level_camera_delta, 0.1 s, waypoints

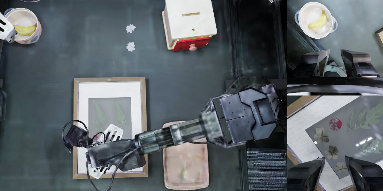R -73 759 -60, 1 100 0, 47 0 88, 37. L -361 644 262, 1 100 1, 82 0 -57, 24. Camera 810, 4 99 14, 100 -4 0

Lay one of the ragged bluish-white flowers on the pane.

R510490578500516500501 L501500501500501500499
